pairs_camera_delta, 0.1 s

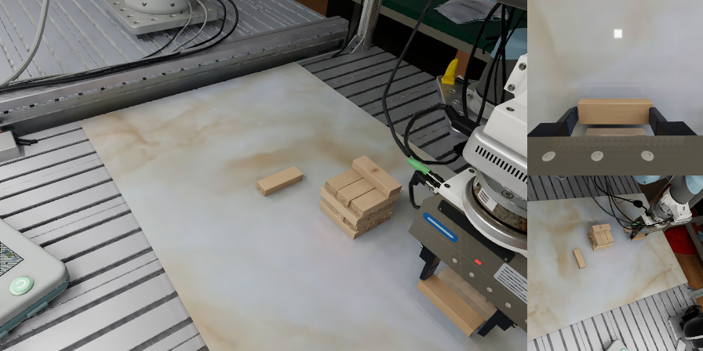R 219 142 467, -6 74 67, -56 -58 59, 74. Camera 443, 6 -74 -67

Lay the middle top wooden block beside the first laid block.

position x=-1 y=+10 z=+10 grip=-5
